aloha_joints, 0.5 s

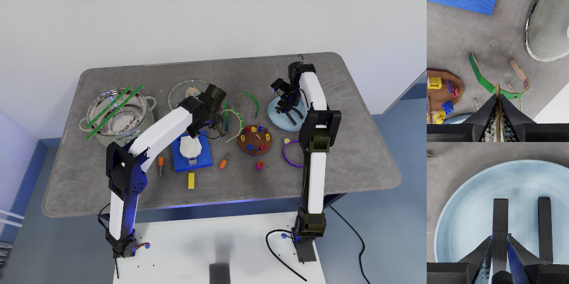R joints -5 140 132 -74 -6 -47, 502 -335 49, 9 7 -99, 67 -74 0, 13. L joints -43 119 110 -48 -11 -152, 413 -31 159, 50 -22 -84, 82 44 38, 3. Camera -118 -3 891, 50 -2 -87, -7 -100 -2
[-0.755, 2.073, 1.916, -0.834, -0.199, -2.653, 0.03, -0.088, 2.452, 2.307, -1.299, -0.098, -0.822, 0.15]

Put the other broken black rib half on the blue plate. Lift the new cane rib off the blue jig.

[-0.754, 2.088, 1.910, -0.777, -0.131, -2.667, 0.00, -0.086, 2.450, 2.308, -1.307, -0.084, -0.806, 0.00]
